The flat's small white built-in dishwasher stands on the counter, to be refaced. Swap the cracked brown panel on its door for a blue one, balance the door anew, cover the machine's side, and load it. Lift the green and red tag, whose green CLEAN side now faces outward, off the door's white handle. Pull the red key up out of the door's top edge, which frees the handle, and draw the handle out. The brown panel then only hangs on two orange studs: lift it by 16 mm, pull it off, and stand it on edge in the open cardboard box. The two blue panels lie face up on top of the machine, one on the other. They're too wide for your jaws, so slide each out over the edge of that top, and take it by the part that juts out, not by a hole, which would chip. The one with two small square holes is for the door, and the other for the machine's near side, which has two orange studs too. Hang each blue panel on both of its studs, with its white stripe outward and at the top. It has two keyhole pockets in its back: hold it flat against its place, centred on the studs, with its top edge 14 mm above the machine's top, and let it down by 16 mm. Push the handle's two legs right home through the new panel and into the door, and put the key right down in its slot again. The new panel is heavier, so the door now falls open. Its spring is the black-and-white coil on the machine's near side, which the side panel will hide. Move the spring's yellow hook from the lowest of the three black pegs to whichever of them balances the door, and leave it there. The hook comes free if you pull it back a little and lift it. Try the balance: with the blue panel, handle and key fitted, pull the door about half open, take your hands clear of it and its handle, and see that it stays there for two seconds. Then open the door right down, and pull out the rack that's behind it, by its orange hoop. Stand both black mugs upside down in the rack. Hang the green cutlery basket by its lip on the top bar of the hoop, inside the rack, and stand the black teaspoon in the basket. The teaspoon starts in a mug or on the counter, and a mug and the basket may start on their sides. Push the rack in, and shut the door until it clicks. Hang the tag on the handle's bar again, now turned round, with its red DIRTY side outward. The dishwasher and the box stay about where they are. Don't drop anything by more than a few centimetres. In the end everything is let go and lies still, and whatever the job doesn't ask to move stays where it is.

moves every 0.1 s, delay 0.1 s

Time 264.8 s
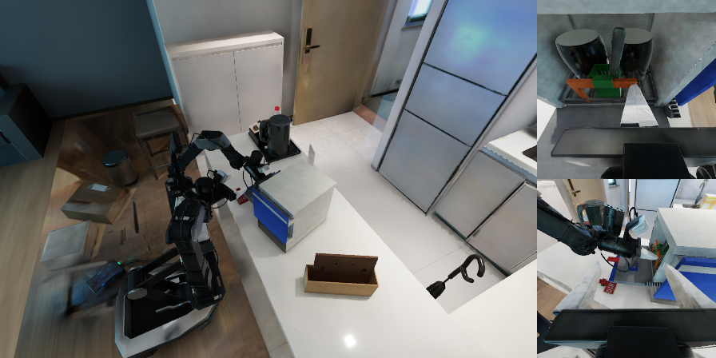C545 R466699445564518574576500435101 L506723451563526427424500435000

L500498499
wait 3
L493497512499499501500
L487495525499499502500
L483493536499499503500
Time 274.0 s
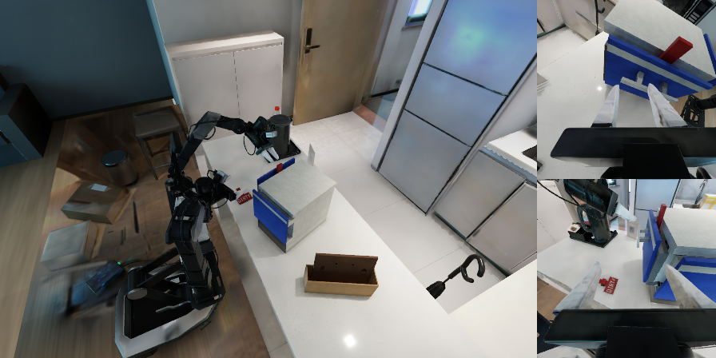C545 R466699445564518574576500435101 L508702486566546440450468420050

L489509503494489514500
L489509503494488514500
L489509502493488514500
L488509501493488514500
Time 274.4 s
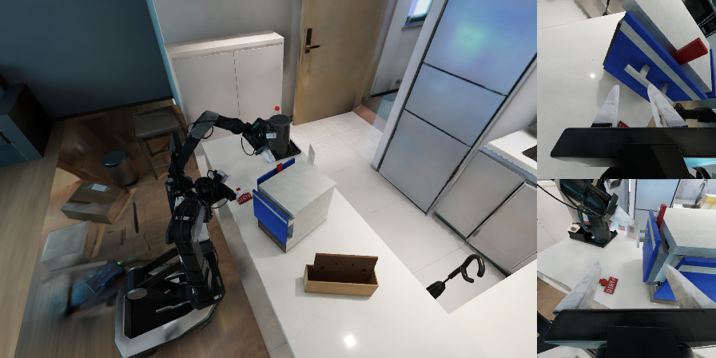C545 R466699445564518574576500435101 L505705487566553447472452417050

L488510502493488514500
L488510502493488513500
L488510502493488513500
L488510501493488513500
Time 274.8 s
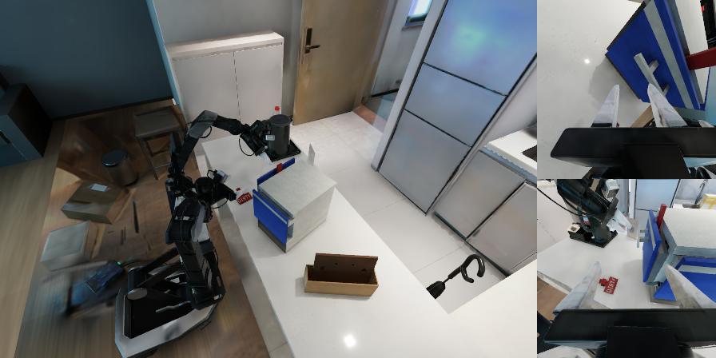C545 R466699445564518574576500435101 L502709488564560452497440420050

L488510500493488513500
L487511500493487513500
L487511500493487513500
L487511500492488512500
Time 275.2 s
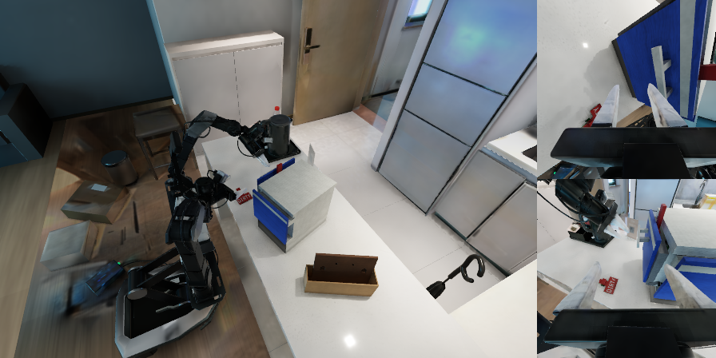C545 R466699445564518574576500435101 L498714488562566457523433430050

L487512500492487512500
L487512501493487513500
L487511499493487512500
L486512499493487512500
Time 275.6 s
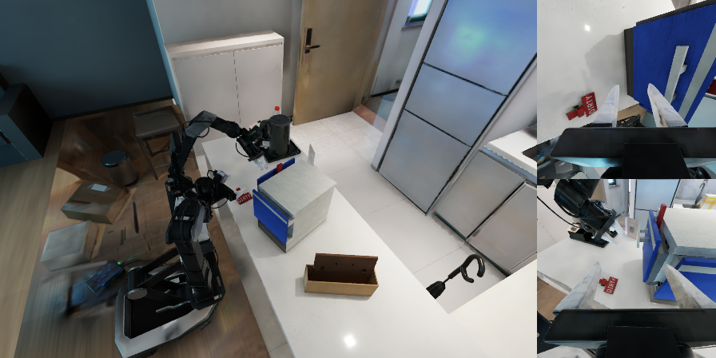C545 R466699445564518574576500435101 L494718488558572461547431445050

L485513499494487512500
L486512500494487512500
L485512499494487512500
L484513499494486512500
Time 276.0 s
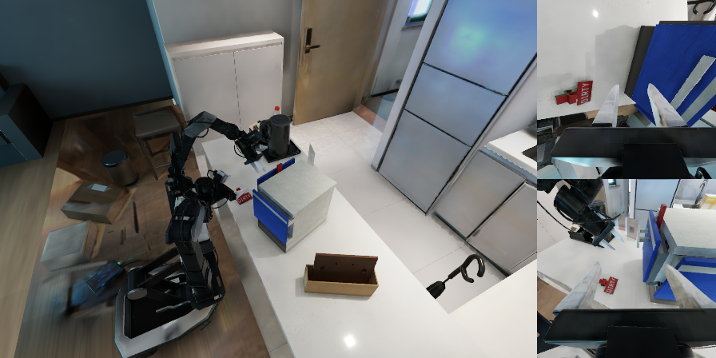C545 R466699445564518574576500435101 L490723488553577464567436463050

L483514499494486513500
L483514499494486513500
L482514500495486512500
L481514500495486512500
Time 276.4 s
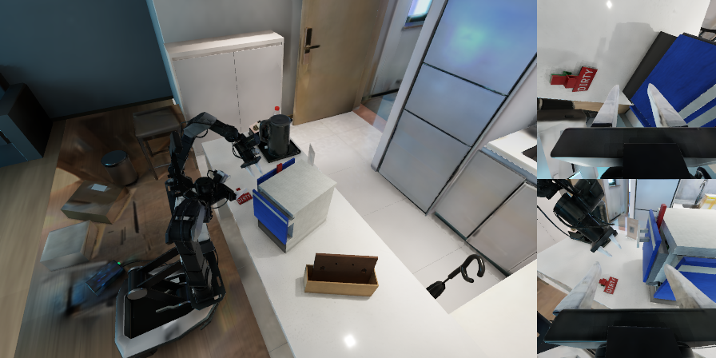C545 R466699445564518574576500435101 L485729487547582467583446485050

L480513501496486513500
L480514501496486513500
L480514501497486512500
L478515501497486513500
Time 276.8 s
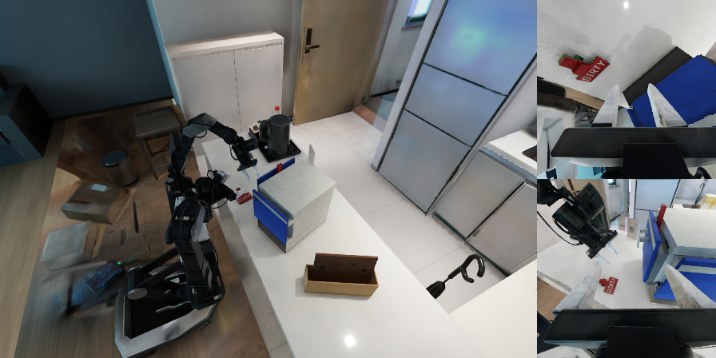C545 R466699445564518574576500435101 L479734488540587471592461507050

L477514502498485513500
L476513503499485513500
L474513503499486513500
L474513503500486512500
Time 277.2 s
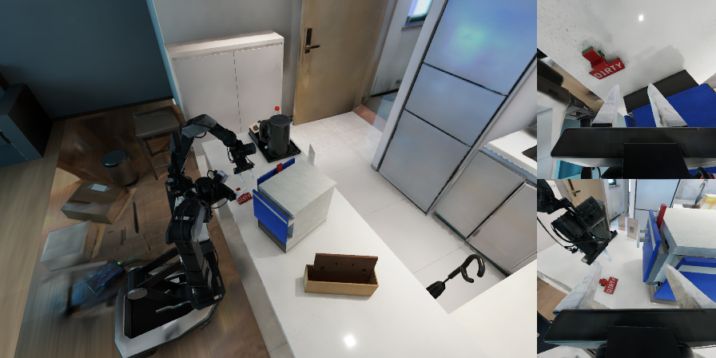C545 R466699445564518574576500435101 L471740488530592475593478529050

L474512504501486512500
L476510504501488510500
L480507504501491508500
L483505503501493507500
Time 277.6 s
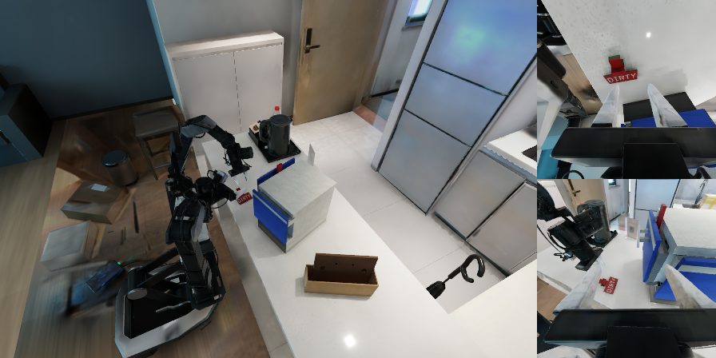C545 R466699445564518574576500435101 L463745489521596480588490546050

L486504503501494506500
L488503503501496504500
L488502502500496504500
L489502502500496504500
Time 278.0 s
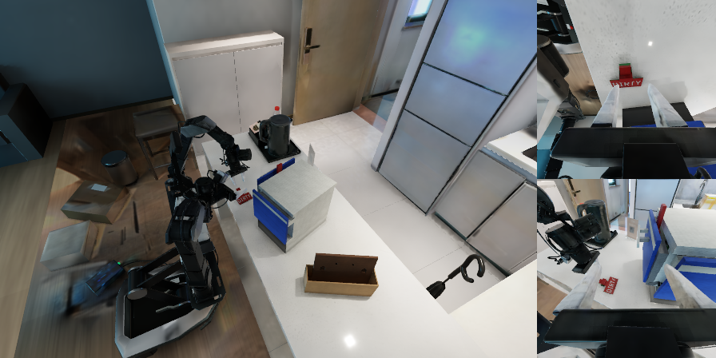C545 R466699445564518574576500435101 L459747490516597483585496553050

L489502502501496504500
L489502503501496504500
L492501502500498503500
L495500501
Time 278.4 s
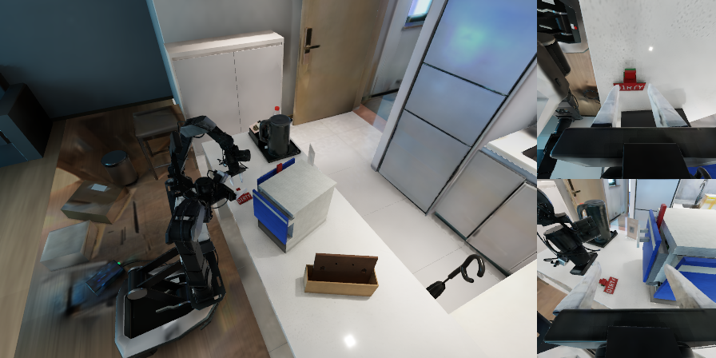C545 R466699445564518574576500435101 L457748491513598484582499558050

L496499501
L497499501
L497499501
L497499501
L498499501
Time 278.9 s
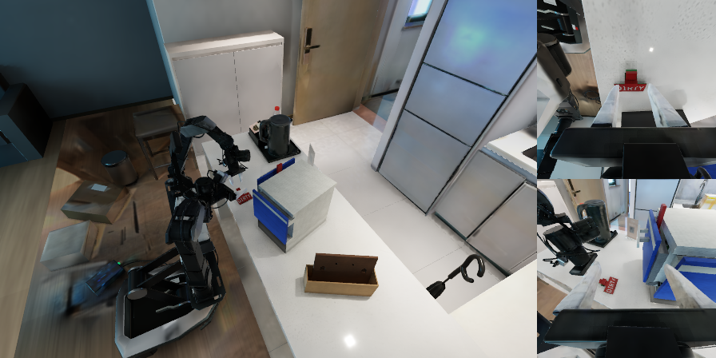C545 R466699445564518574576500435101 L456748491512598484582499558050

L498500501
hold
hold
hold
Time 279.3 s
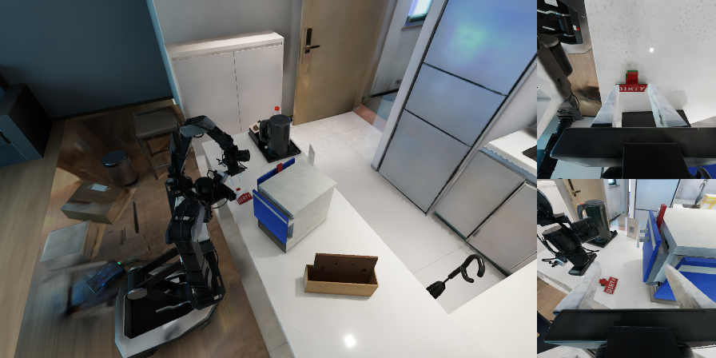C545 R466699445564518574576500435101 L455748491512598484582500558050

hold
L502508499
L503517497
L502522496
L500521496
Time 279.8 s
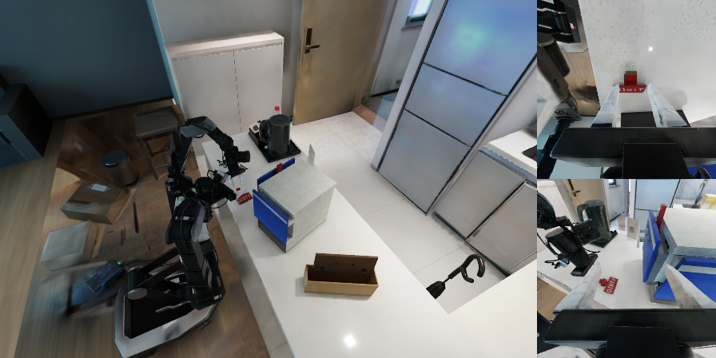C545 R466699445564518574576500435101 L457751490513598484581499558050

L500517496
L501510497
L500509498
L501509497
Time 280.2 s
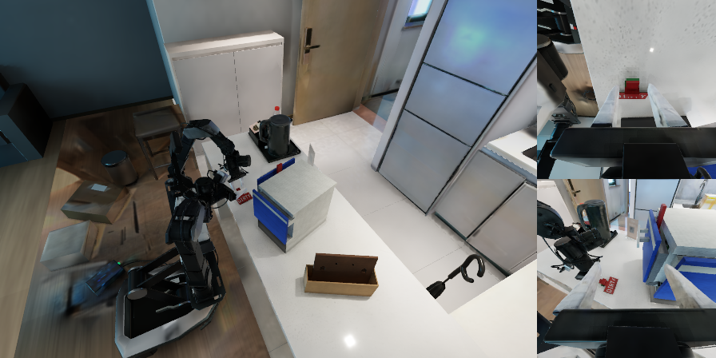C545 R466699445564518574576500435101 L457756490512598484581500558050

L501510497
L500510497
L500510498
L500510498
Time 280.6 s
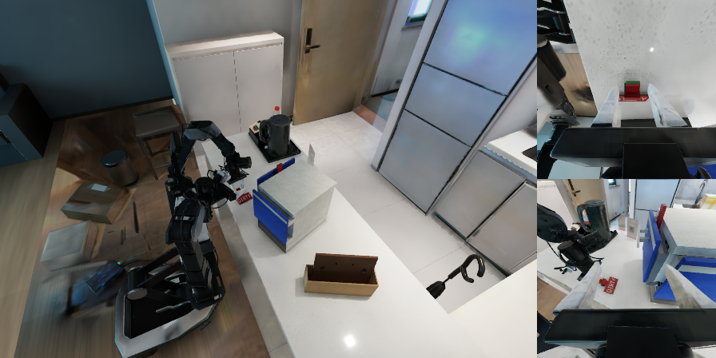C545 R466699445564518574576500435101 L457758489512598484581500558050

L500507498500501500460
L500504499500501500460
L500502499500501500464
L500501499500500500479
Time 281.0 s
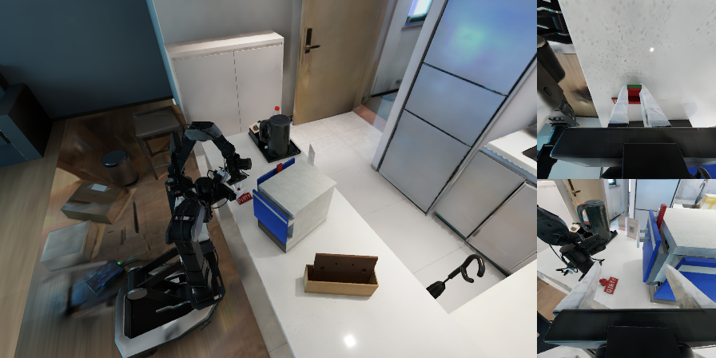C545 R466699445564518574576500435101 L457760489512598483581500558022

L500501499500500500479
L500502499500501500479
hold
hold
hold
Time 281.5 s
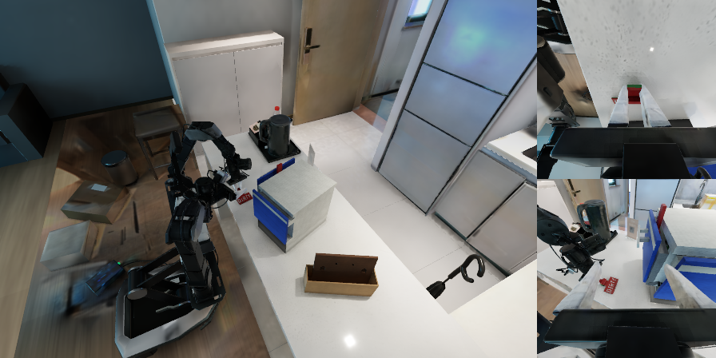C545 R466699445564518574576500435101 L458760489513598483582499558022

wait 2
L501479499500502499490
L502457499500505498490
L511457497498511493490
L519468496496515489490
L516484497497516490490
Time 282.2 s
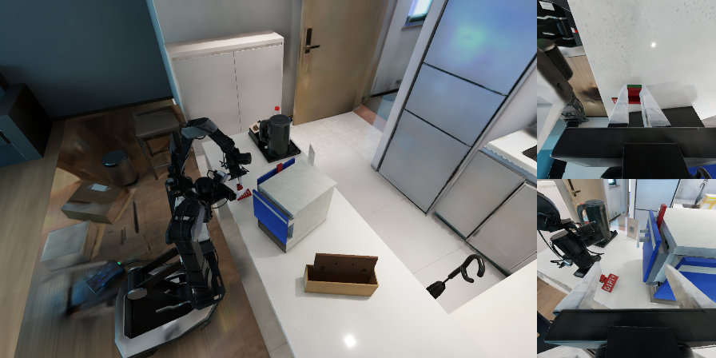C545 R466699445564518574576500435101 L459750487514597481588496547022

L514487498498516490490
L515486499498515489490
L516485499498515489490
L517484500498515488490
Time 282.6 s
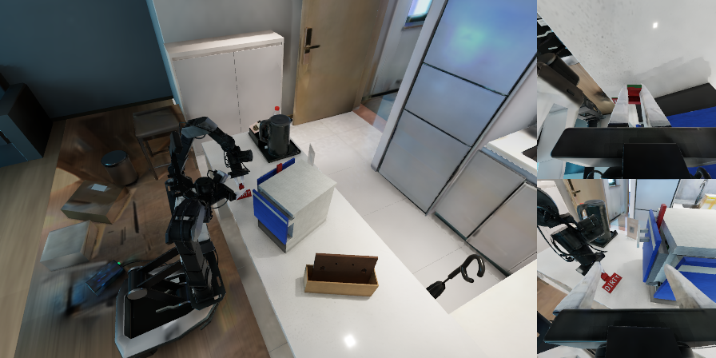C545 R466699445564518574576500435101 L463747485519595475596487524022

L517484500498515488490
L516483500499515488490
L515483500499515487490
L515483500499515487490
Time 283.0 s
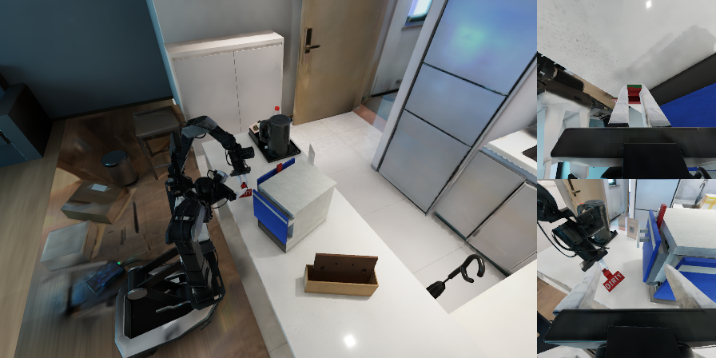C545 R466699445564518574576500435101 L468743484525591468596473500022

L515483501500514487490
L515482501501514486490
L514481501501514486490
L514481501501514486490
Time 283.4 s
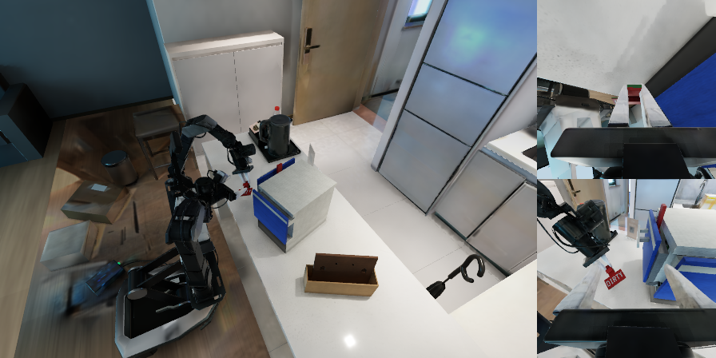C545 R466699445564518574576500435101 L472739483531587462588459478022

L514480502501514486490
L514481502501514486490
L514480502501513486490
L513480502502513485490
